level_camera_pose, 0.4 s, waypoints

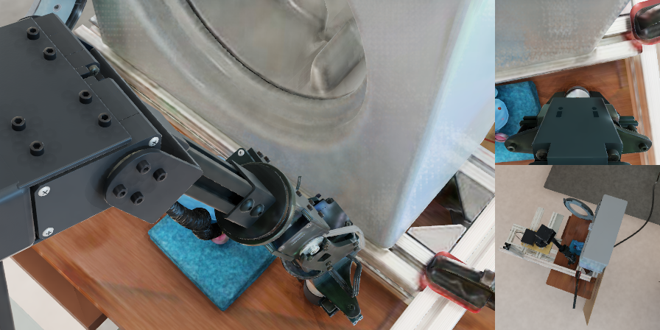R 63 596 247, 19 97 15, 61 0 -79, 30. Camera 616, 0 85 53, 100 0 0
R516649312519597515561500421030

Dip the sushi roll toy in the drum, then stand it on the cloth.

R515639313520597516563500422000
